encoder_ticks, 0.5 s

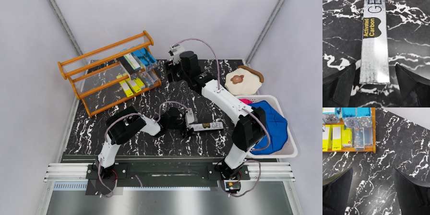R joints 33 99 90 -17 2 1, 436 -26 261, 77 46 -43, 51 -86 -1, 67. L joints -56 120 55 43 28 10, 230 -153 30, 9 -94 -33, -100 -10 0, 67. Camera -170 9 941, 51 2 -86, 1 -100 -2
2422,3171,3071,1859,2070,2064,67,1416,3417,2670,2542,2362,2164,67

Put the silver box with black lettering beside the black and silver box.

2422,3171,3071,1859,2070,2064,68,1412,3446,2660,2585,2353,2163,58
